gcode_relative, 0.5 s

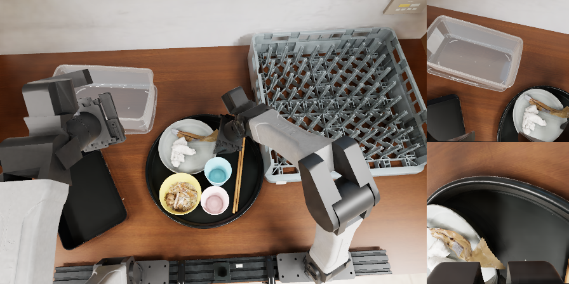R 333 2 33, 16 40 -90, -18 -89 -42, 3. L 311 247 252, 65 3 -76, 16 -98 10, 58. Camera 69 22 794, 36 -2 -93, -5 -100 0

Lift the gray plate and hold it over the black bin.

T1 G91 G1 X-3.9 Y5.4 Z59.2 A-0.1 B0.2 C-3.8 S0.0
T2 G91 G1 X-23.7 Y9.5 Z-9.1 A-3.6 B9.0 C8.7 S57.6
